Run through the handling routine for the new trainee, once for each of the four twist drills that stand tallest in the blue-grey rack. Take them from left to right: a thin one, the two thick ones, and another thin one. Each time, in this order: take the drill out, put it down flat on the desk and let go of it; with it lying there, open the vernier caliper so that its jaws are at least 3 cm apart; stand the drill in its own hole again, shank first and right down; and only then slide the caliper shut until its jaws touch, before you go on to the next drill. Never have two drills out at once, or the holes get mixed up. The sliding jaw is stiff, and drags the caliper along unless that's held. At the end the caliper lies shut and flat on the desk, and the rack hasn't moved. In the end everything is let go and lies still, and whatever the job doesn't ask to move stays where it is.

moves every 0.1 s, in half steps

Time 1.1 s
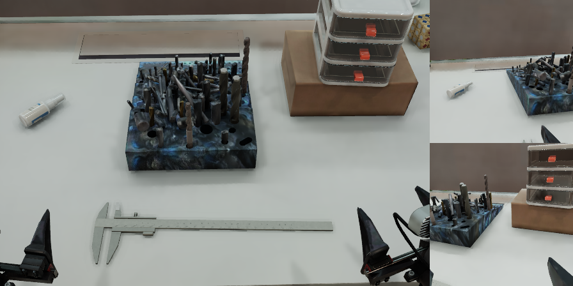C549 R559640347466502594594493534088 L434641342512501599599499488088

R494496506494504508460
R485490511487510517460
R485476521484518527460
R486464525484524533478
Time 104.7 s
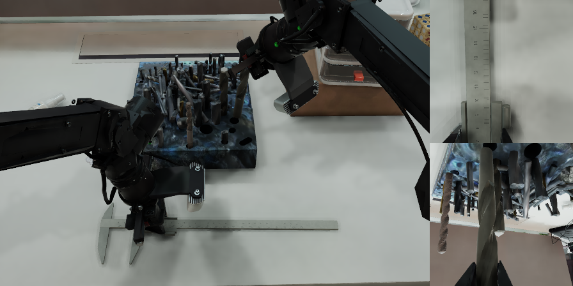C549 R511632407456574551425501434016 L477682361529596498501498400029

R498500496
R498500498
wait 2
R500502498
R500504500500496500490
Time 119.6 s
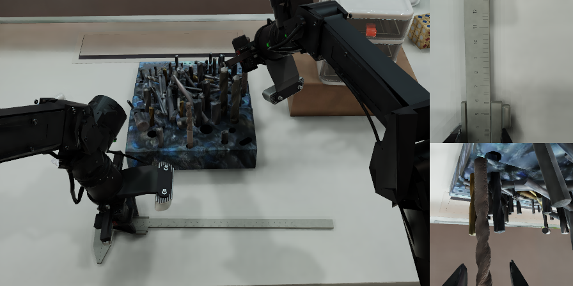C549 R512649434458568560418501442033 L465682362529596499501498400029

R502506502
R502504500
R502504500
R502504500
R502504500
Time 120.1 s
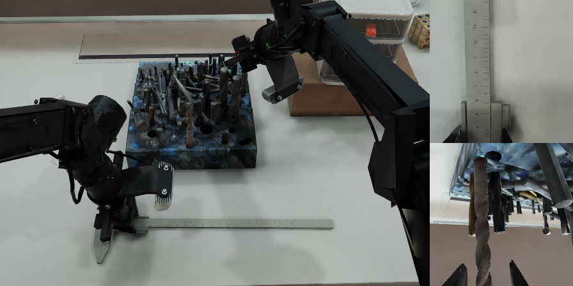C549 R512649434458568560418501442033 L465682362529596499501498400029

R502504500
hold
hold
hold
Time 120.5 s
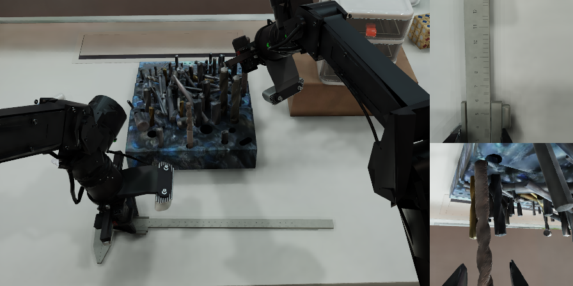C549 R513649434458569560418500442033 L465682362529596499501498400029

R500500500500500500467
R500500500500500500467
R500500500500500500480
R500500500500500500489
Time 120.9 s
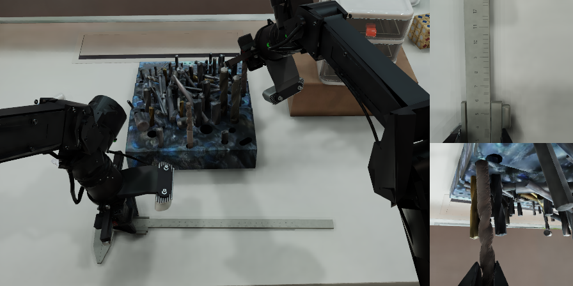C549 R513649434458568560418500443011 L465682362529596499501498400029

R500500498500500500489
R500500500500500500489
R500494496504500502490
R503486490508500503490
R505472484514500505490
R505460482518500505490
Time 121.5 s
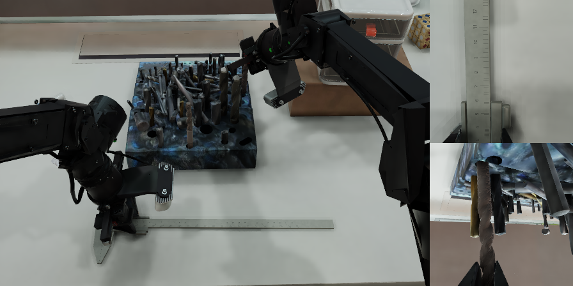C549 R513648432457565563418502443011 L465682362529596499501498400029

R505444488514508505490
R502436496508514503490
R500442496504508496490
R501448492505500488490
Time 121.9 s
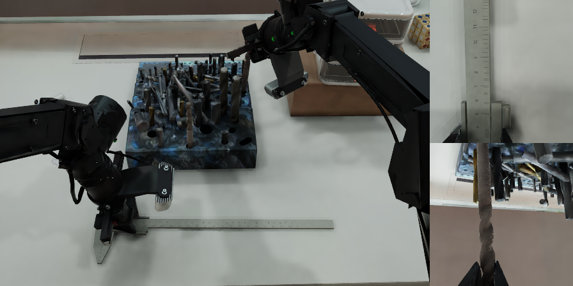C549 R514639431460562567416503446011 L465682362529596498501498400029

R499462486507488480490
R501478482506478472490
R505486480506472468490
R503490478508468466490
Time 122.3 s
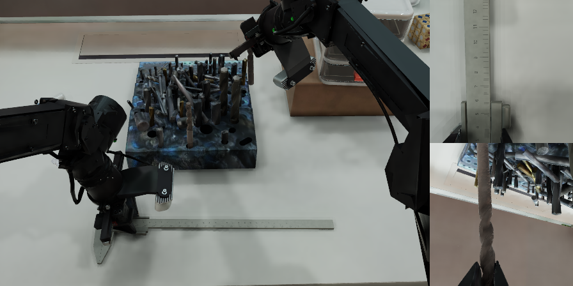C549 R514634428461566564423515438011 L465682362529596498501498400029

R504500472506466466490
R502504470506464468490
R502504466508464468490
R502500464510464471490
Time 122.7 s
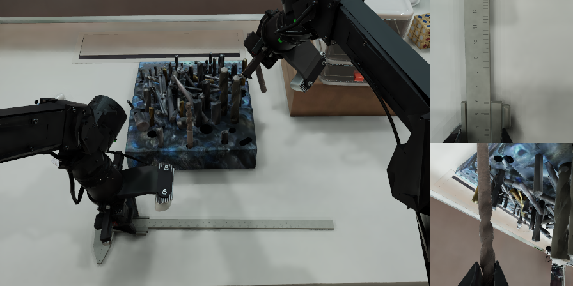C549 R515638422462573556446531422011 L465682362529596498501498400029

R502500462510464471490
R502502462510462471490
R503508458510462469490
R505512458510464469490
